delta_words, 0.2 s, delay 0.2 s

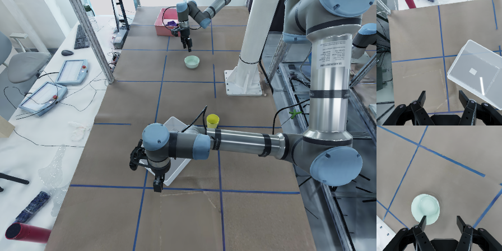R -25 924 1363, 11 97 -20, -46 23 86, 83. L -119 769 273, -6 100 -4, 13 5 99, 88. Camera 1018, -2 82 57, 100 2 0

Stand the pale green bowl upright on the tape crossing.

R right 3 down 1 near 5 tipaway 0 open 1
